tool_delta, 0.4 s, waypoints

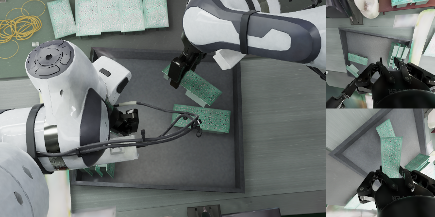R 45 870 499, -25 94 -22, -58 -33 -75, 59. L -102 824 332, 14 99 6, -98 15 -12, 48. Camera 959, 0 90 43, 100 0 0

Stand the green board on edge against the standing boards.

R500546500473490521460 L493464486531494482501
